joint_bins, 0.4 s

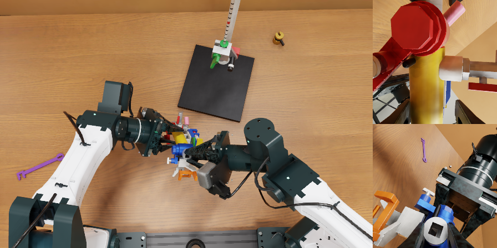R joints 36 63 35 -2 -41 -72, 198 26 218, 16 91 -38, 66 18 73, 22. L joints -11 87 53 -40 56 -65, 260 57 165, 0 -85 -52, 72 -37 59, 39. Camera 34 43 928, 32 -1 -95, -3 -100 0

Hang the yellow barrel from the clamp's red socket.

128 128 129 127 128 128 0 139 128 136 105 131 146 107
